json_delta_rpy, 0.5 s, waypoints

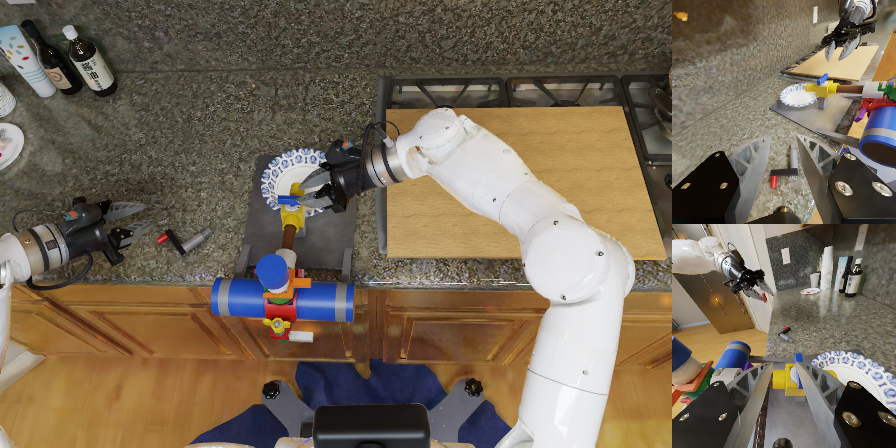R 526 119 192, -1 89 -46, 98 -8 -18, 28. L 491 420 192, 61 -62 -49, -77 -60 -19, 33. Camera -12 0 1031, 49 6 -87, 0 -100 -7

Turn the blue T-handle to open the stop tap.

{"right": {"position": {"x": 21.8, "y": -5.4, "z": -36.9}, "rotation": {"roll": -2.1, "pitch": 1.6, "yaw": 0.2}, "grip": 0.32}, "left": {"position": {"x": 0.0, "y": -0.2, "z": 0.0}, "rotation": {"roll": 0.0, "pitch": 0.1, "yaw": 0.1}}}
